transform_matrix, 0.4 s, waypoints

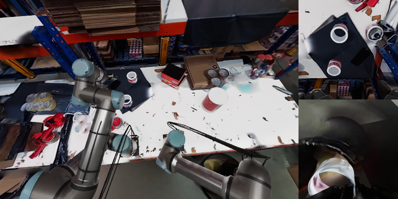R -350 -589 531, 33 2 -95, -5 100 1, 5. L 372 236 1171, 49 -1 -87, 3 100 1, 87. Camera -146 -6 1815, 47 -2 -88, -9 -100 -2
right matrix: -0.944 -0.048 0.326 -0.350 -0.042 0.999 0.024 -0.589 -0.327 0.008 -0.945 0.531; gripper: 0.005
left matrix: -0.873 0.026 0.488 0.372 0.025 1.000 -0.008 0.236 -0.488 0.005 -0.873 1.171; gripper: 0.087

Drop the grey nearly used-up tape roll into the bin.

right matrix: -0.945 -0.003 0.326 -0.368 0.000 1.000 0.008 -0.601 -0.326 0.007 -0.945 0.447; gripper: 0.000
left gripper: 0.088
